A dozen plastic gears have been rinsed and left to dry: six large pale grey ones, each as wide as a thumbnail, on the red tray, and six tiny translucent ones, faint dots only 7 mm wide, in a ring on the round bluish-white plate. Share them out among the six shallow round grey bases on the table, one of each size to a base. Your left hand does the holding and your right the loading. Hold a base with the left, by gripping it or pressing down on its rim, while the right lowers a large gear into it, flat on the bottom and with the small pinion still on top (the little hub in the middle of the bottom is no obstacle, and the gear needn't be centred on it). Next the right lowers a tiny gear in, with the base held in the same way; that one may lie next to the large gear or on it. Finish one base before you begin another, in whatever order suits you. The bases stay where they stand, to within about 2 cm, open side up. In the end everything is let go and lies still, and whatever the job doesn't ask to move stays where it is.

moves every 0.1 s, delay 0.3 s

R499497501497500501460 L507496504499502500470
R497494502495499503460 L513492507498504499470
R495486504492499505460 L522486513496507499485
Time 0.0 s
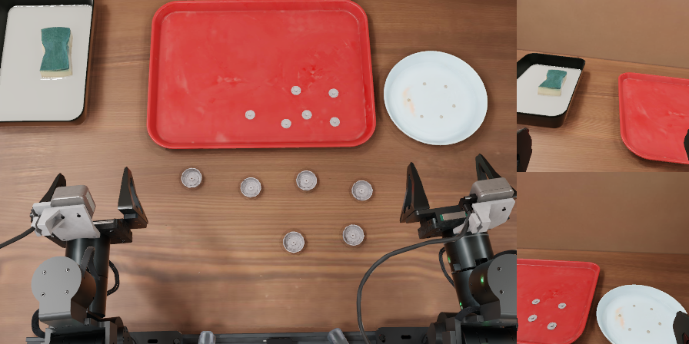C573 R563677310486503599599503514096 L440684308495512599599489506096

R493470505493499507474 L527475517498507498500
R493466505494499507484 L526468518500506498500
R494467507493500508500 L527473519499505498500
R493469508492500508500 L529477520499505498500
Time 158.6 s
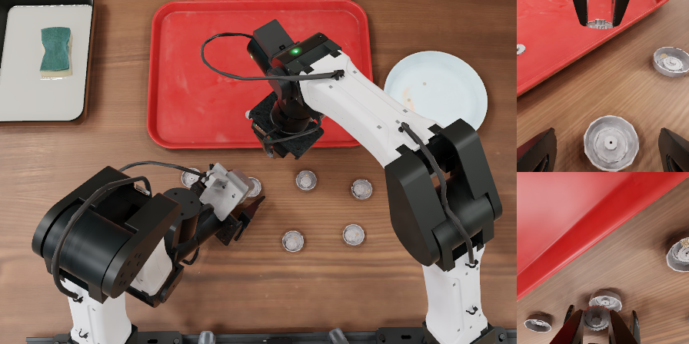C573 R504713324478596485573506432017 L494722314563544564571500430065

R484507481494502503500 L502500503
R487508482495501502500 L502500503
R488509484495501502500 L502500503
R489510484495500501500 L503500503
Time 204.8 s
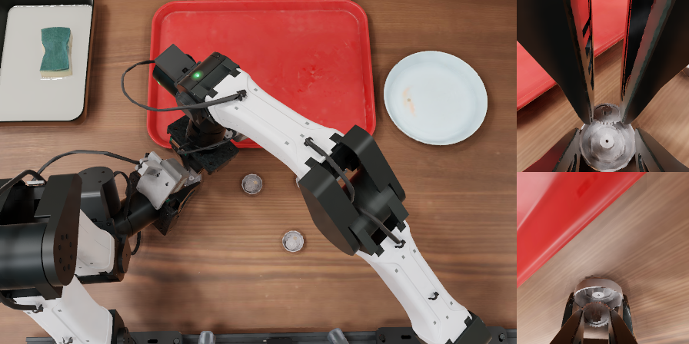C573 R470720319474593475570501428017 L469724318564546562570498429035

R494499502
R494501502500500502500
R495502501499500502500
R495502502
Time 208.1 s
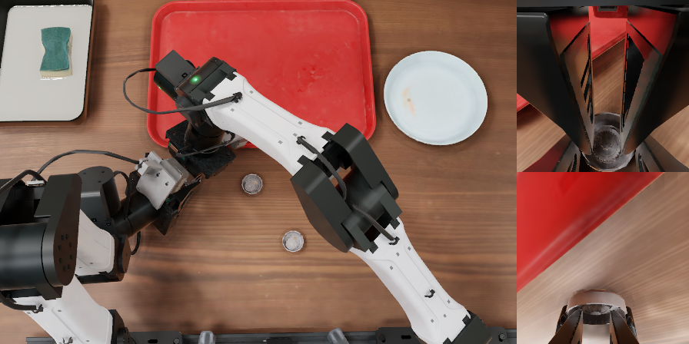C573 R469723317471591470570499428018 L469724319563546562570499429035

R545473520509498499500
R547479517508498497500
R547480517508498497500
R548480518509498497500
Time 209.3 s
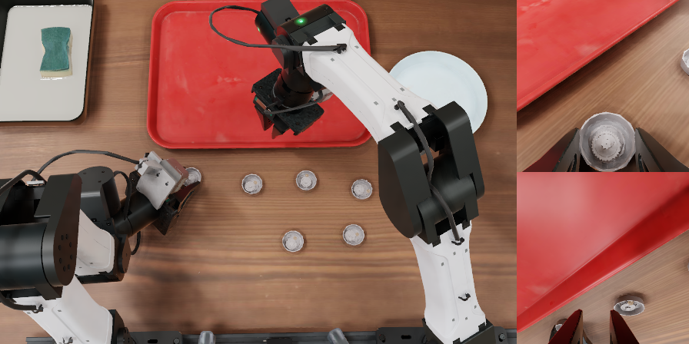C573 R504712334474595482568504427018 L469724319563546562570499429035

R550485515509498494500
R550486516509498494500
R550486515509498494500
R550486516510497494500
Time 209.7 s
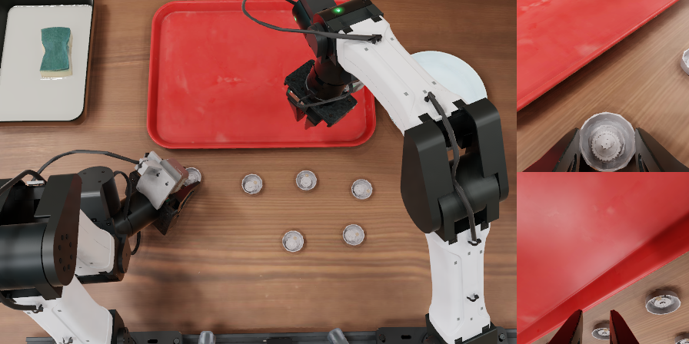C573 R519712339480597486568503427018 L469724319563546562570499429035

R550486515510497493500
R550485515510497493500
R550486514509497493500
R550487514509498493500
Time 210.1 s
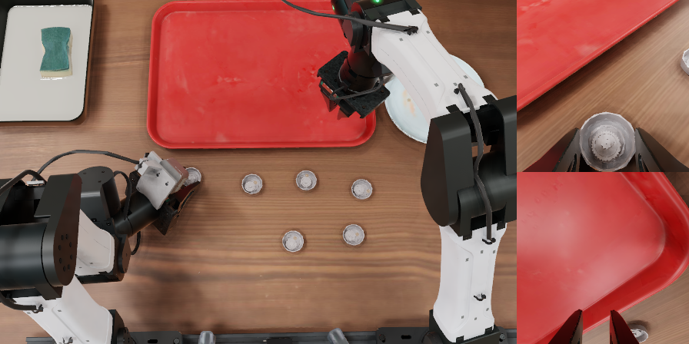C573 R533713343485598490568503427018 L469724319563546562570499429035

R550488514508498492500
R550492513507498492500
R547494513507497492500
R542497512506497493500
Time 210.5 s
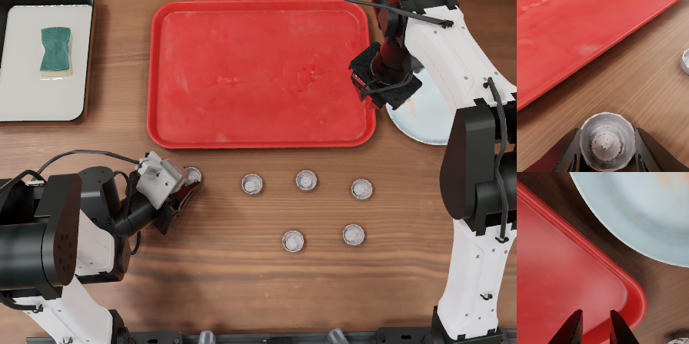C573 R547713348490599495568504427018 L469724319563546562570499429035

R533497507505497494500
R526502505503498495500
R522506502501498495500
R520510500500499495500
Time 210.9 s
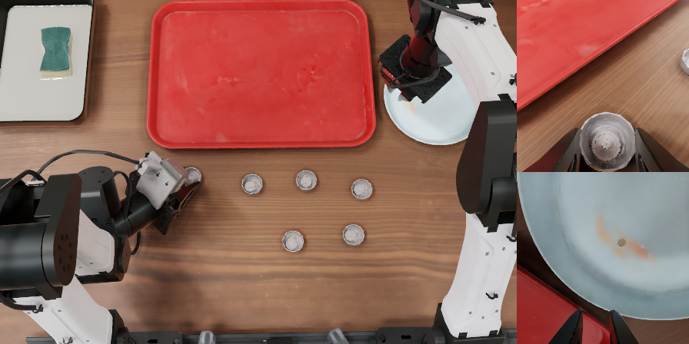C573 R559714352494600500568504427018 L469724319563546562570499429035

R519511499499499496500
R516511497498499496500
R513511496498499497500
R511511497499499497500
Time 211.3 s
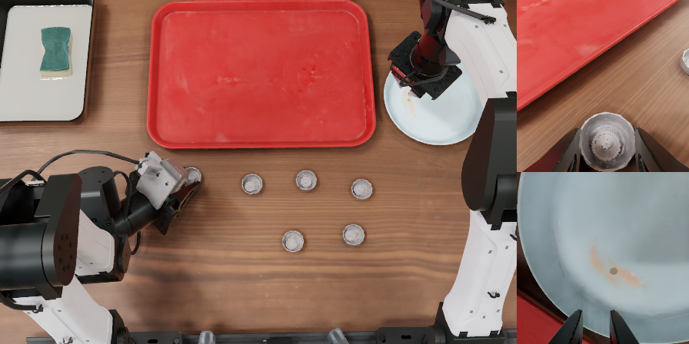C573 R564715355497600504569505428018 L469724319563546562570499429035

R510511496498500497500
R511511495498500497500
R511508495498500497500
R510505496499500497500
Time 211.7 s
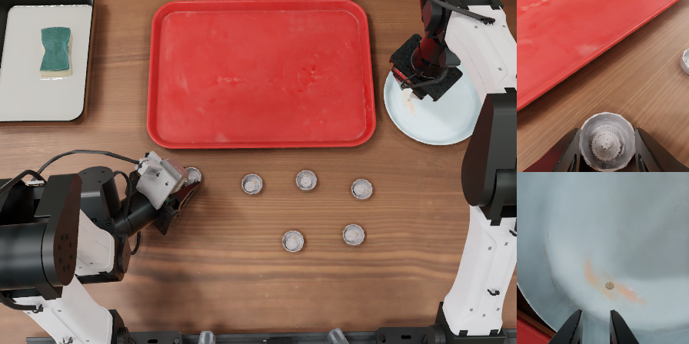C573 R565718355497600503570504429018 L469724319563546562570499429035

R510503496
R510502496
R510502495
R510502495
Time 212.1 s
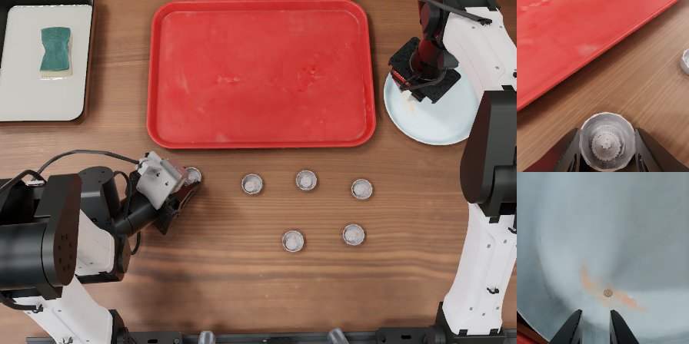C573 R565720355498600502570503429018 L469724319563546562570499429035

R510502495
R510502496
R510502496
R508500497
R506500498
R506500498
R506500498
R506500498
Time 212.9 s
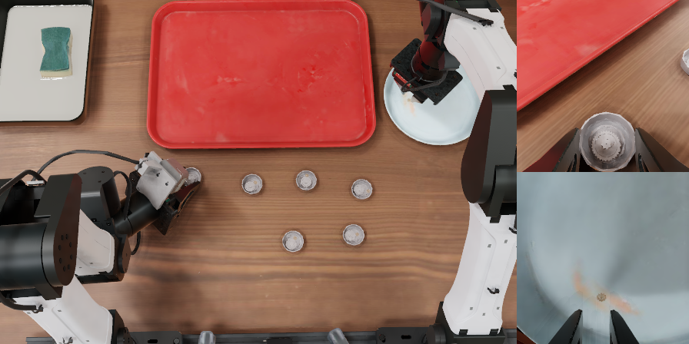C573 R566720355499600501570502428018 L469724319563546562570499429035

R506500498
R505499498
R503498499
R501497500
R500497500
R500497500
R500497500
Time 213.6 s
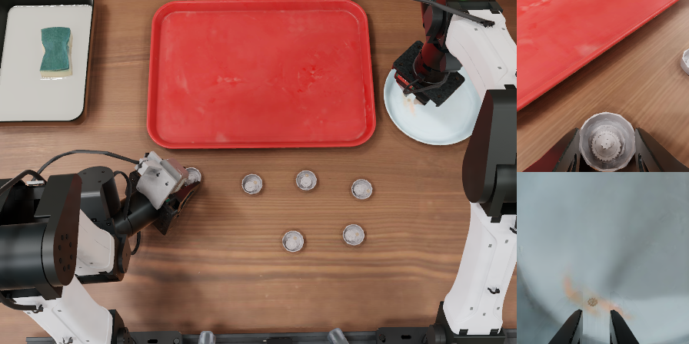C573 R568721354500600500570500428018 L469724319563546562570499429035

R500496501
R500496501
R500496501
R500496501
R500496501
R499497503501500501500
R497499506502500502500
R496500507502500502500
R496502507
R496504505
R496506504
R496508502499500502500
R496509499497500502500
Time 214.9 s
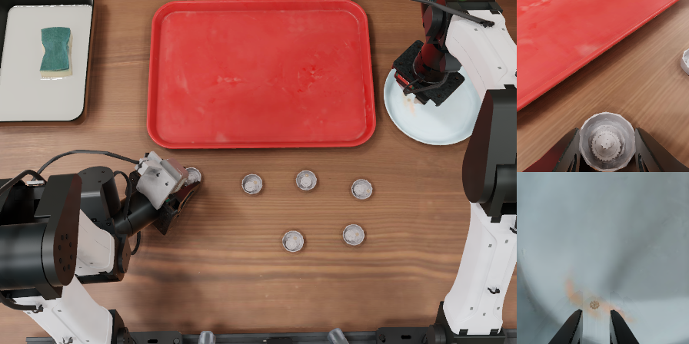C573 R568721355500600501570501429018 L469724319563546562570499429035

R496511498497500502500
R497510499497500502500
R496508499497500502500
R497509499497500502500
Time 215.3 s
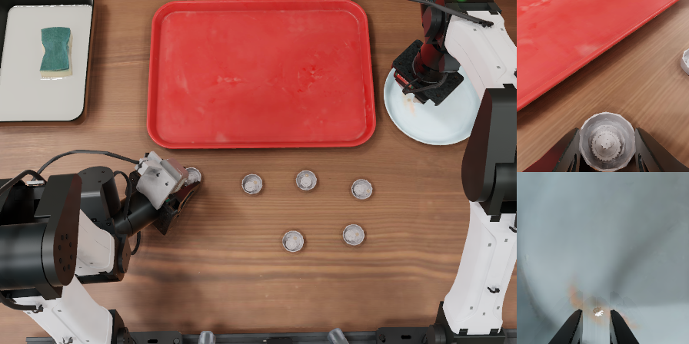C573 R568723355500600502570501429018 L469724319563546562570499429035

R497508500498500502500
R497507500
R496509499498500502500
R497511498497500502500
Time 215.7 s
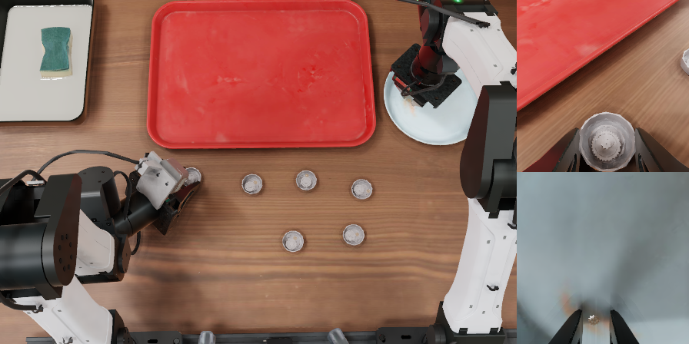C573 R568725355500600500570500429018 L469724319563546562570499429035

R497512497496500502500
R500500500500500500500
hold
hold
hold
R500501499500500500483
R500501499500500500483
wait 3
